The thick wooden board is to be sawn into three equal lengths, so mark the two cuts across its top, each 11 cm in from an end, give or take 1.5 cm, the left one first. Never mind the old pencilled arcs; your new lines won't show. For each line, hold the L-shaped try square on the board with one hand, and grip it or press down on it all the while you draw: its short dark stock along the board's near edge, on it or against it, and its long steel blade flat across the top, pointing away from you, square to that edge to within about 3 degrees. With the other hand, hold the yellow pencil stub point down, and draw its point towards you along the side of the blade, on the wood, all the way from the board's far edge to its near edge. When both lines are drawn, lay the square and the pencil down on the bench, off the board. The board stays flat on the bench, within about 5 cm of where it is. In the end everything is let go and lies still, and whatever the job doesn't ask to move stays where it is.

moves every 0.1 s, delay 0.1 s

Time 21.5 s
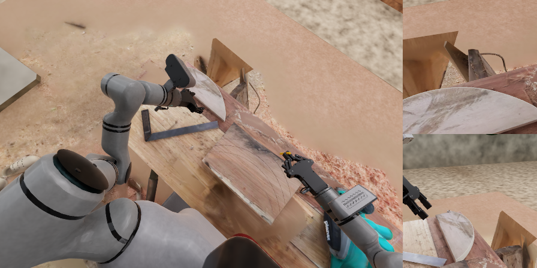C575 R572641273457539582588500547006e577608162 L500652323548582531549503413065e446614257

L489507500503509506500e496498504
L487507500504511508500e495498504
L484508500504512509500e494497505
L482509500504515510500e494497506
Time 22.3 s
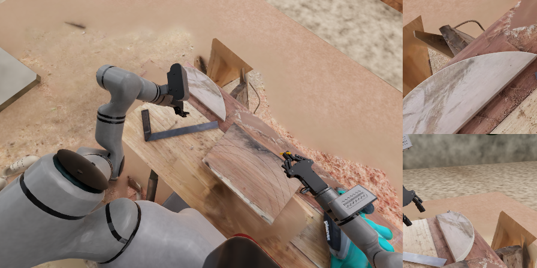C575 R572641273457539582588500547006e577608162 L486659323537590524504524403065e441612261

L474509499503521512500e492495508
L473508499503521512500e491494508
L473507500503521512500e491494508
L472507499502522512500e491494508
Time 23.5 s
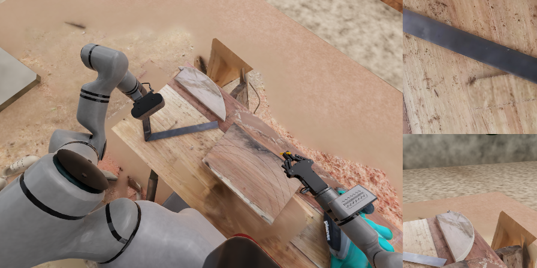C575 R572641273457539582588500547006e577608162 L454665320509599506414510451065e432604270

L480498498499515506500e494494504
L482497498499514505500e495495504
L483498498498513504500e496495504
L485498499498510503500e496495504
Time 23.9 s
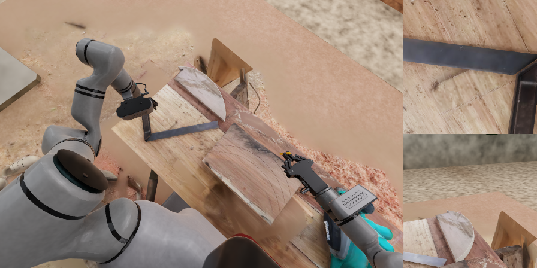C575 R572641273457539582588500547006e577608162 L447665319503600502404503471065e430602272

L489498499498508503500e497496504
L492498499499505502500e498497503
L496499500499503501500e499499501
L497500500e499499501
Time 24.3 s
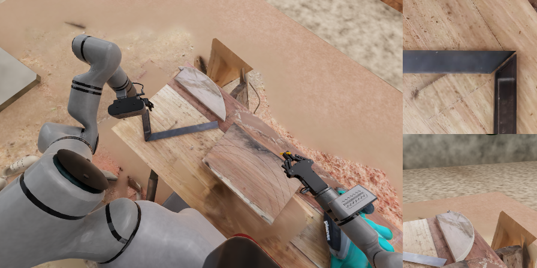C575 R572641273457539582588500547006e577608162 L444664319500600500402500480065e429601273

hold
hold
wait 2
L500512497e501505493
L499536491e505514480
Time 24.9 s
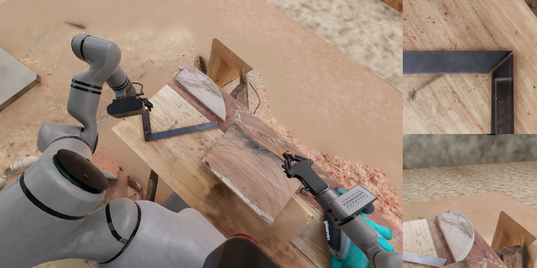C575 R572641273457539582588500547006e577608162 L443665319500600500402500480065e429602271

L499543486e507516476
L500524489e504509486
L501506496
hold
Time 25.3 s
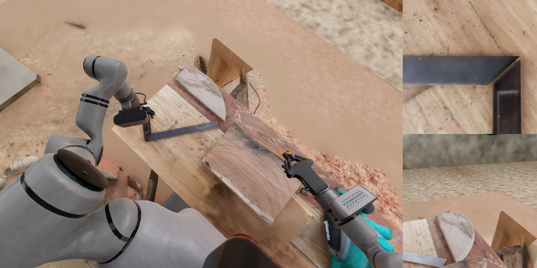C575 R572641273457539582588500547006e577608162 L443676316500600500402500480065e430605266

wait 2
L501502500500500500485
L501504500500500500485
L500504499500500500490
L500503499
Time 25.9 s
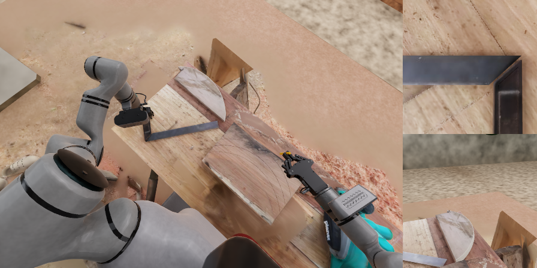C575 R572641273457539582588500547006e577608162 L443677316500600500402500480051e431606266

L500503499
L501504500
L500504500
L500503500
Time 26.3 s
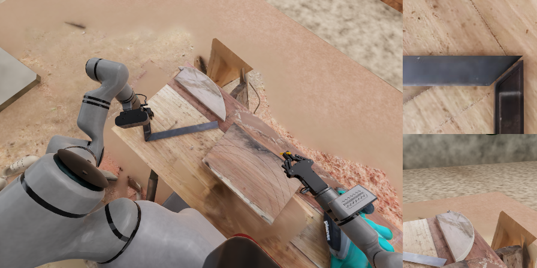C575 R572641273457539582588500547006e577608162 L443678316500600500402500480051e431606266

L501503500
L501503499
L501503499
L500503500
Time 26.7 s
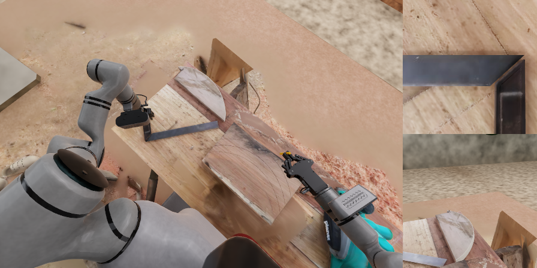C575 R572641273457539582588500547006e577608162 L443679316500600500402500480051e431606266

L500504500
L500500500
hold
L500499500
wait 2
L500498500
L500498500
L500499500500500500460
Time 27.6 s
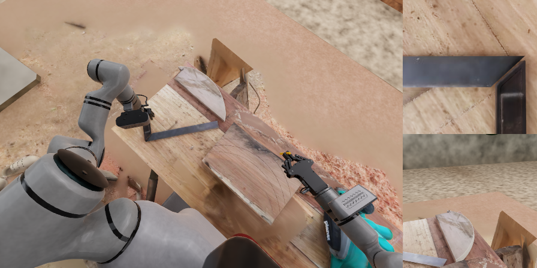C575 R572641273457539582588500547006e577608162 L443679315500600500402500480051e431606266

L500499500500500500460
L500499501500500500461
L499499501500500500470
L499500501500500500470
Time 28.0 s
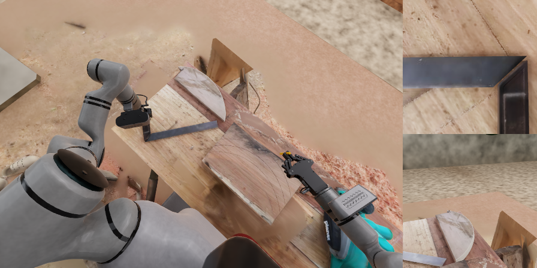C575 R572641273457539582588500547006e577608162 L443679315500600500402500480030e431606266

L500500500500500500470
L500476500
L500452500
L499442503
L500441502
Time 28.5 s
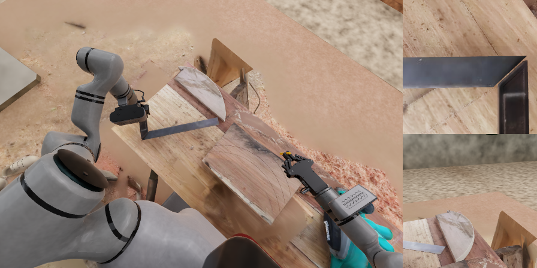C575 R572641273457539582588500547006e577608162 L443663315500600499402500479030e429603270

L500465503
L500490503e492491505
Le492495499
hold
